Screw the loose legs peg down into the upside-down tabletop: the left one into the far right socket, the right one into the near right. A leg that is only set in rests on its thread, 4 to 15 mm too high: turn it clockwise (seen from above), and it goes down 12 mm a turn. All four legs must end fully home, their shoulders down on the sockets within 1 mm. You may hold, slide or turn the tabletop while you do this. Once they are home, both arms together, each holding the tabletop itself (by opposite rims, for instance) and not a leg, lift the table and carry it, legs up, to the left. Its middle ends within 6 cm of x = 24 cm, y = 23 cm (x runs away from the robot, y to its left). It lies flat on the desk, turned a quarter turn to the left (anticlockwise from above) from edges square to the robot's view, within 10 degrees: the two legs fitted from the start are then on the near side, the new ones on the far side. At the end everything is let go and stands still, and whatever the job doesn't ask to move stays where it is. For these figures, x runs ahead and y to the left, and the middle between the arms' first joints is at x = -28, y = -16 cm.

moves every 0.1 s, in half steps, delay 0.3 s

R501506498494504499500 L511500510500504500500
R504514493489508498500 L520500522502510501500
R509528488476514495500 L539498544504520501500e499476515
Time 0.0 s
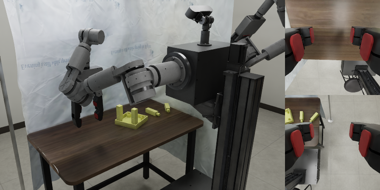C521 R636587677462582543576501565106e718549639 L426656567499600501578500563106e419593519

R514540482466520494500 L558498562504526501500e502468526
R520550479459524493500 L568498572507532503500
R522554478457526492500 L572498578507534503500
R521554476456526490500e484472512 L572498578505536503500
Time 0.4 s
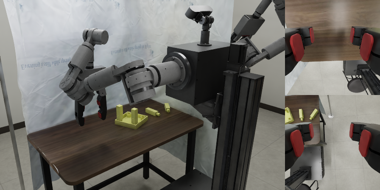C521 R637590675466587535581508557106e717547640 L431656573498600503584500555106e419591523

R523554474456524488500e485474514 L574498579505536505500
R520552471456524488500 L574496579507534504500
R517550467456526490500 L574496579507534504500
R512544464457526492500 L574498579505534505500
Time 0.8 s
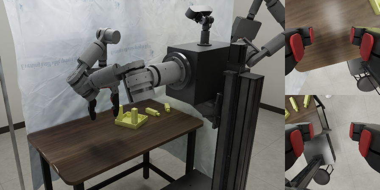C521 R641601671476596511591518536106e714542643 L446656588497600507595501531106e424589535

R507540461457526492500 L574498579506534507500
R503536462457528492500 L574496579508534506500e568514568
R503534462457528492500 L574496579508536506500e575520566
R506532464459528491500 L576498577505534505500
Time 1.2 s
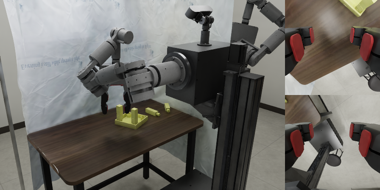C521 R643610665482598488597520515106e712539648 L459656602496599511600503509106e432587547

R510532463459528491500 L574498577504534507500
R512532462459528491500 L576496579506534507500e574496550
R514532462458528489500 L576496579506534507500e579500547
R512530462460526489500 L573498573506532507500
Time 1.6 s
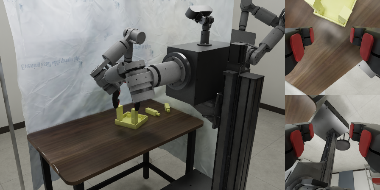C521 R644618657481589459598513485106e710541655 L476656620495598517598508481106e446588561

R512528462462524488500 L568498570506530509500
R508518471473518492500 L549496550504520507500
R506510480483512496500 L533496533503514503500e541500517
R502504491491504498500 L516496517502506501500e527508508
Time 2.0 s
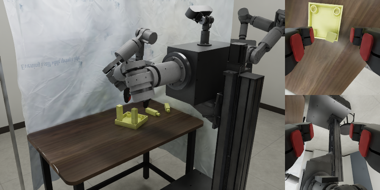C521 R647625650477576439593498463106e711546661 L490656635495598521589514458106e459587569

L507500504
hold
hold
hold
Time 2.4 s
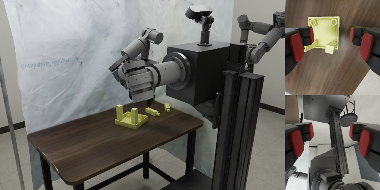C521 R647627646475569433589490456106e712549663 L496655642494597524585518450106e466585572

hold
hold
hold
hold
R503504493494504499500 L504512499
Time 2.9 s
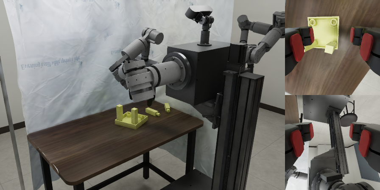C521 R647627646475569432589490456106e712550663 L496655642494597524585518450106e466586572

R505510486489510496500 L508524498500500498500
R508520473475520489500 L516552496499500496500
R510526465466526485500 L521574495499500494500
R513530460459532483500 L525588492499500494500
R515530457459534481500 L529594493499500494500e508576484
R513530450459532481500 L526590496e512572483
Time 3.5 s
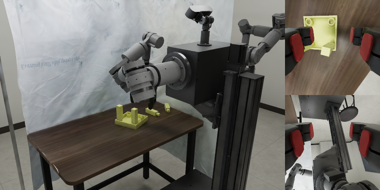C521 R649630643471562427584480450106e713553663 L498663641495597524585516450106e466591571

R510530446457532483500 L522582497499500496500
R502528440456534486500 L513564501
R493526436454534486500 L507552504
R477526436456534490500 L503534505e514532490
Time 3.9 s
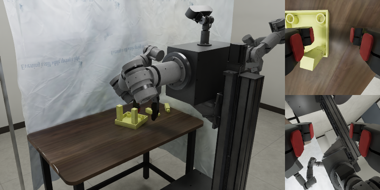C521 R652637633460543419567453442106e716560663 L504681640499597523586512450106e467604568

R464526436456536490500 L501520504e517530492
R448522445457538492500 L500510502500500498460
R437520449459538491500 L500504500500500498460
R427516453459538493500 L500502502500500500460
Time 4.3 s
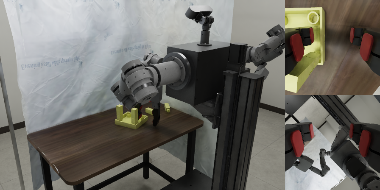C521 R649642620442521421547430447106e719567662 L505690641500597523586512450106e468611566

R422508457457538494500 L500504502500500500460
R415504469458538496500 L500504502500500500495e512514497
R411504478458540498500 L500506502500500500478e513518495
R406512493458540498500 L500506502
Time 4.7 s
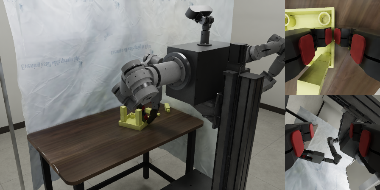C521 R635646609423503436530413460106e721577659 L505691641500597523586511450020e470613565

R403520507460540495500 L500506500
R398526522460542495500 L497502497500494500500
R398530530460542495500 L492500492500488500498
R402526529460540495500 L485500481501474498498
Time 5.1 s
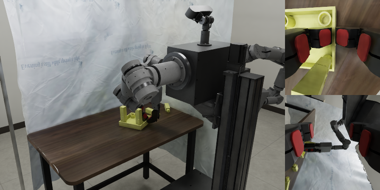C521 R617648606408490462519404481106e723591650 L505693642501597523586511450002e471615565

R404520529458540498500 L481500474501462496498
R406514528457538500500 L476502469499456496498
R408510528455536502500 L476502467499452496498
R412512535455536502500 L476500467501452496498
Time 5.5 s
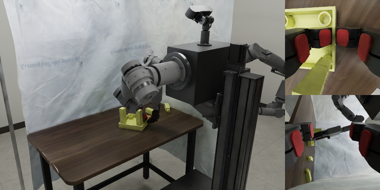C521 R595654612401486494514401505106e723604637 L504693639499597523592510463002e472617564

R413516539455536502500 L476500467501452496498
R413524551453536503500 L476500467501452496498
R414532563453534503500 L476500467499452496498
R415536576452534505500 L476502467499452496498
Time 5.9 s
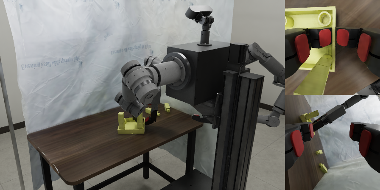C521 R576656618404488524519407532106e718616619 L499693632494597522600507497002e474622561

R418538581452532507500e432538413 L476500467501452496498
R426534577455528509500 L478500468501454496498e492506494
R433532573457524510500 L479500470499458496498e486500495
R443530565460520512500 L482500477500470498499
